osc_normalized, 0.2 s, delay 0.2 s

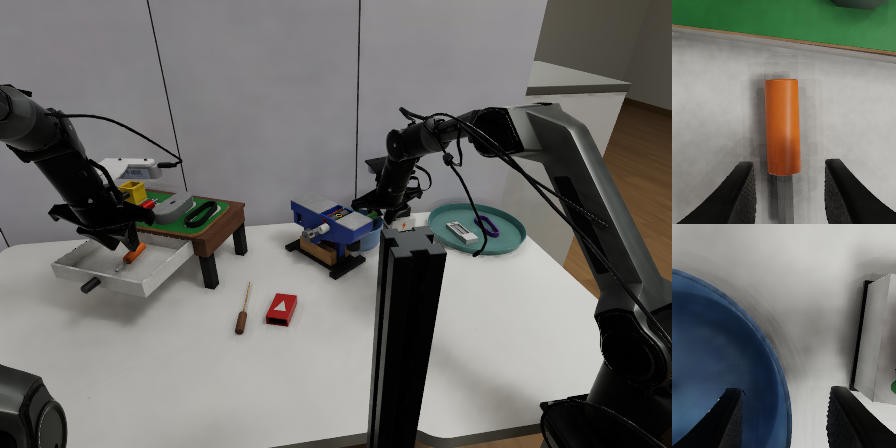R 539 -175 49, 35 8 -93, 23 -97 0, 35. L 405 323 131, 31 -11 -94, -29 -96 1, 29. Camera -224 70 498, 85 -16 -50, -18 -98 0

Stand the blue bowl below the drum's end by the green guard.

[0.000, 0.000, 0.000, 0.000, 0.000, 0.000, 0.27, 0.001, -0.001, 0.034, 0.000, 0.000, 0.000, 0.41]
